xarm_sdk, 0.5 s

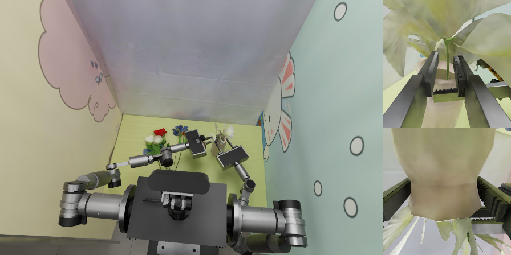R 463 -174 188, 86 49 -17, -49 87 0, 62. L 453 -151 225, 37 -93 -7, -92 -37 14, 16. Camera -89 -34 1335, 48 3 -88, 8 -100 1
right.set_servo_cartesian([462.7, -174.1, 187.9, 178.9, 80.5, -151.4])
right.set_gripper_position(569)
left.set_servo_cartesian([453.3, -150.9, 225.1, 118.1, -81.1, -6.2])
left.set_gripper_position(149)

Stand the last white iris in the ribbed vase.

right.set_servo_cartesian([462.7, -173.9, 188.0, 178.9, 80.5, -151.4])
right.set_gripper_position(247)
left.set_servo_cartesian([449.1, -141.5, 226.2, 118.1, -81.1, -6.2])
left.set_gripper_position(147)
